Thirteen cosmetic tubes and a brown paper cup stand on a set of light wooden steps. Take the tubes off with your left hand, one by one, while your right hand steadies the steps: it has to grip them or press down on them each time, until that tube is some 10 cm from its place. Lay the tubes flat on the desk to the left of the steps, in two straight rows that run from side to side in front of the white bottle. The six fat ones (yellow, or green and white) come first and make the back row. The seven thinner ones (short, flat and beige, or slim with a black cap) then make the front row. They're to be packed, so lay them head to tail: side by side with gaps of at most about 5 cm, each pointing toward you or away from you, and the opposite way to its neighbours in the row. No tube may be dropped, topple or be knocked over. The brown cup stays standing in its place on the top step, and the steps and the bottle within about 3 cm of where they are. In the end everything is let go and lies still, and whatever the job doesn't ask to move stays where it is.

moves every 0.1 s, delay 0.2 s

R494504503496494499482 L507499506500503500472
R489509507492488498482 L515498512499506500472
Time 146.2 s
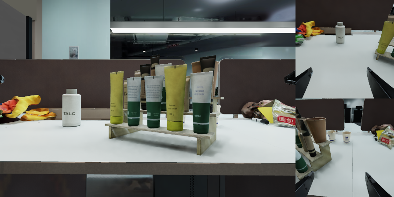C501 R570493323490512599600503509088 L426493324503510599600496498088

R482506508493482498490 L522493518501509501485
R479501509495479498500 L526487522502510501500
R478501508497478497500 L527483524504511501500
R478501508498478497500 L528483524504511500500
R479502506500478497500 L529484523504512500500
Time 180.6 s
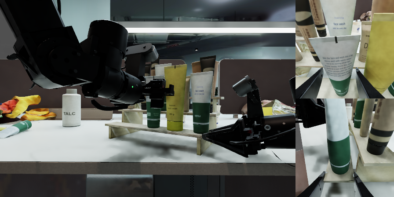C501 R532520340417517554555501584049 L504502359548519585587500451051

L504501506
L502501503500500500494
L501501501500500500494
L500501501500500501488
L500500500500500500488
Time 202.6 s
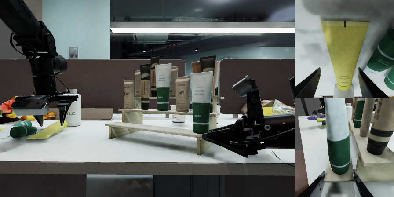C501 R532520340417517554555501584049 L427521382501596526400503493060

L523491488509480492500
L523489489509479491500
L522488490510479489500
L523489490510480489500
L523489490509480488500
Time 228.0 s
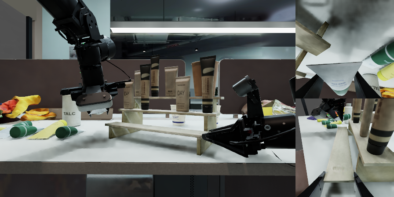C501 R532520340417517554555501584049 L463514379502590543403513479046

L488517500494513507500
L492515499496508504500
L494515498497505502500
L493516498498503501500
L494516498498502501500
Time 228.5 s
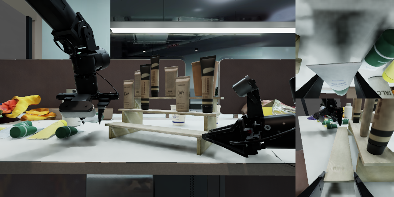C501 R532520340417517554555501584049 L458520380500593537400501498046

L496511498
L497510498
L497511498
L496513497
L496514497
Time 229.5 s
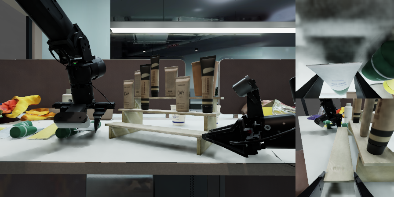C501 R532520340417517554555501584049 L455526380500593536400500500046

L499506497
L499504498
L499502498
L499501499
L499501499
hold
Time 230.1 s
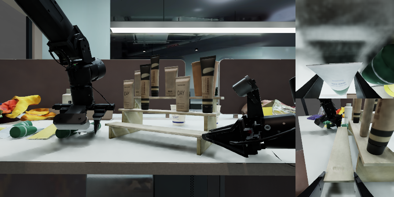C501 R532520340417517554555501584049 L455528380500594535400500501046

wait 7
L499501499499500500514
L500501499499500500511
L501500500500500500506
L502498501
L503489502
L504480502
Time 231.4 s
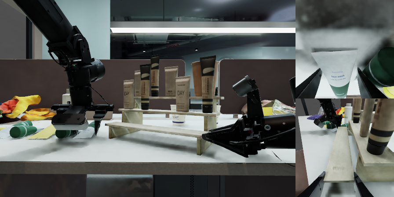C501 R532520340417517554555501584049 L454528379500594534400500500056

L505473500503494497500
L506469499505488493500
L506473499507483490500
L505480499507482489500
L505484500507481488500
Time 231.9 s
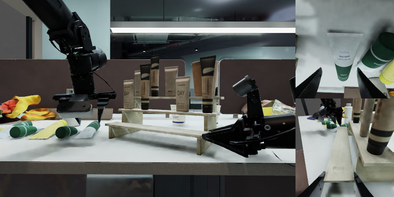C501 R532520340417517554555501584049 L457519379502592538400505492056

L505485501507481487500
L505484502507482486500
L505484502507482485500
L506484502507483484500
L507484502507483484500
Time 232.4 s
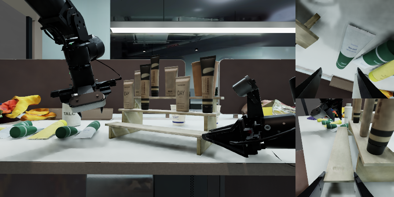C501 R532520340417517554555501584049 L458513379505588546408522468056

L507484502506483483500
L507484501505484482500
L506484501505485481500
L506484502505485481500
L506483503505485481500
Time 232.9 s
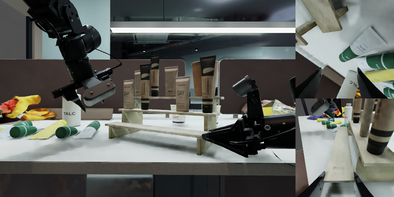C501 R532520340417517554555501584049 L460507378512582556429547448056

L506483502504485480500
L506484502503486480500
L506484502503487479500
L506484502503487479494
L506482502503488479494
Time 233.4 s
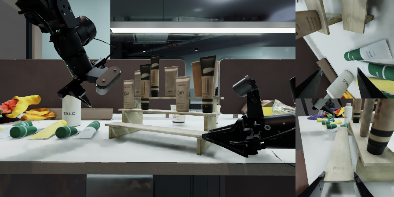C501 R532520340417517554555501584049 L462502378520575564458565437056

L506482502502488478500
L506483502501488478500
L507485501501489478500
L507485501500490477500
L507485502500490477500
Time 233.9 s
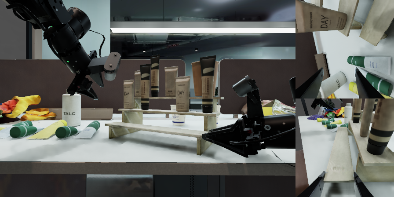C501 R532520340417517554555501584049 L464497378528567569492573433051

L507486502500490477500
L508487501499491477500
L508487501499492477500
L509488502498492477500
L509488502498493477500
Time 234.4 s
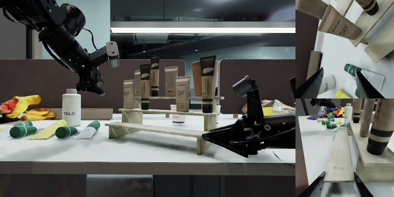C501 R532520340417517554555501584049 L467493378538558572526568432051

L509489501497493476500
L509490501497493476500
L510490501497494476500
L510490501497495477500
L510491501496495477500
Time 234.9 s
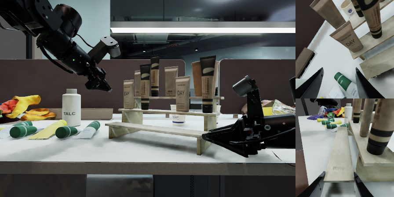C501 R532520340417517554555501584049 L470492377546550573552552432051

L510493501495496477500
L511496501494496478500
L510496501494497479500
L508495501497498484500
L508495500496499484500
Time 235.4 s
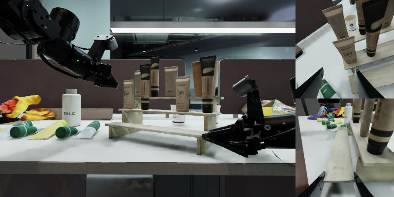C501 R532520340417517554555501584049 L474491377555539574572522434051

L509495500495499483500
L507496500496499486500
L504495501499499492500
L503495501501500496500
L502495500
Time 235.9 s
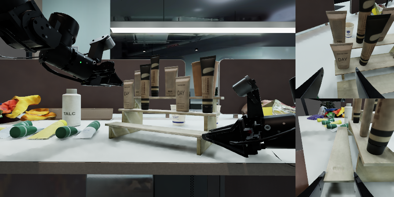C501 R532520340417517554555501584049 L477491377561533572577501436051

L502496500
L502496500
L501497500
hold
hold
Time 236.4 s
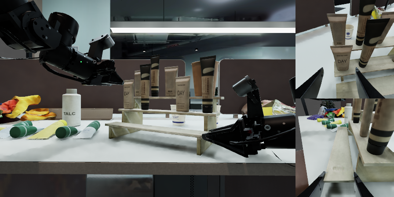C501 R532520340417517554555501584049 L478490377561531573577499436051

hold
L506502506
L512505512501499500500
L514506516
L511504516
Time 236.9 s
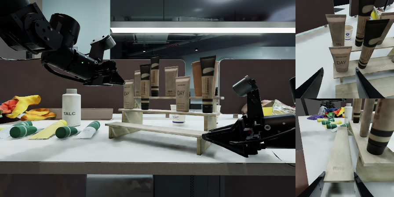C501 R532520340417517554555501584049 L479491378562531572576499435051

L506501512
L506501510
L506501510
L505502509501499499500
L504501508
